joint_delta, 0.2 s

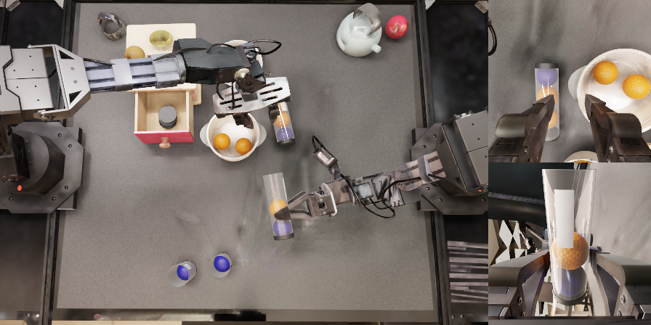R joints 15 24 62 1 -81 81, -106 -65 94, -23 97 -10, 16 -6 -98, 41. L joints 15 25 -5 -12 61 -79, 90 -29 89, -14 -22 -96, -19 96 -19, 36. Camera -155 9 943, 18 0 -98, 0 -100 0

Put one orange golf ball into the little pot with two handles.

R500500500500500500459 L470486518474471498499
